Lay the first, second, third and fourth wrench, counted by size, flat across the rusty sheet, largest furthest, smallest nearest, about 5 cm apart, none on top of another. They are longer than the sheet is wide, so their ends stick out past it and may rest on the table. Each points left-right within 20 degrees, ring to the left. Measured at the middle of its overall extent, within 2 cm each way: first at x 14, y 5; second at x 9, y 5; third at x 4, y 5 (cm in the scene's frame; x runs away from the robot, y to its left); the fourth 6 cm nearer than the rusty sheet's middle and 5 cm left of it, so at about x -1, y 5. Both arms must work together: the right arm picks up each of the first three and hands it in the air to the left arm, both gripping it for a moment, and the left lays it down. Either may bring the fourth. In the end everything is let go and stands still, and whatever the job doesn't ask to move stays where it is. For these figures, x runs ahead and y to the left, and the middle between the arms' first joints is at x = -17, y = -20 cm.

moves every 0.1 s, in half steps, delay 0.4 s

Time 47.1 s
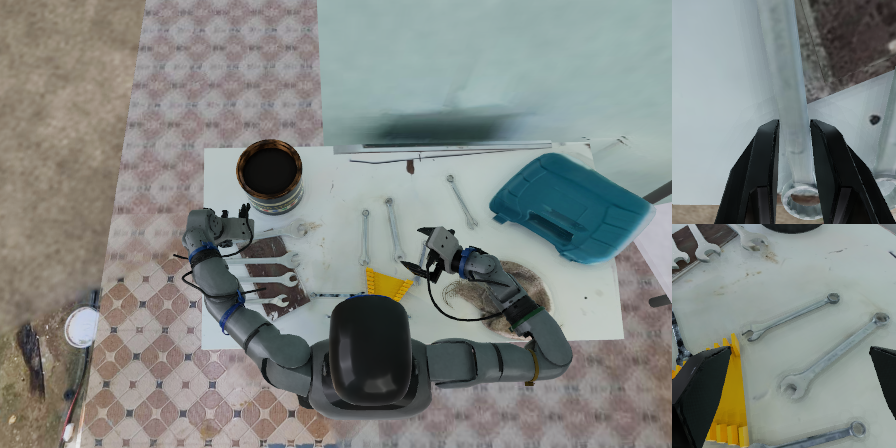C571 R543749322424550541548501588081e598715263 L439776332513599506503506400017e451719290

L496482504
L495484507
L495486507
L495486507506498500490
L495486510506498500490
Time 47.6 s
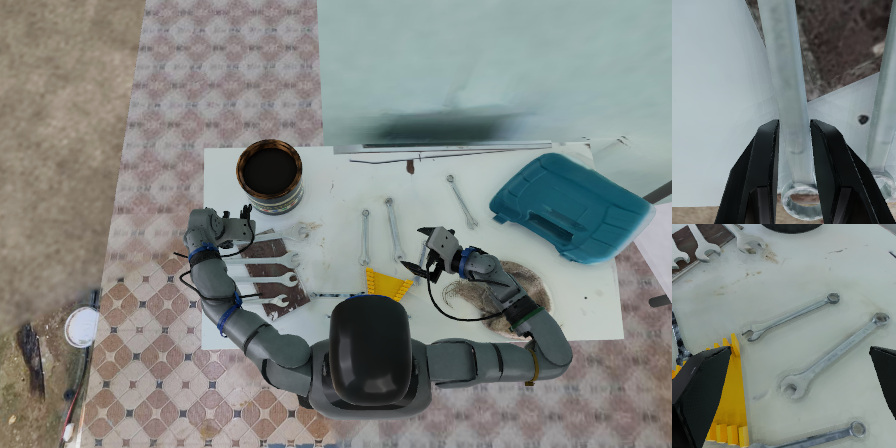C571 R543749322424550541548501588081e598715263 L439775331513599504502503400017e449718289

L495488510
L497490508
L500492506
L501494504
L501496504
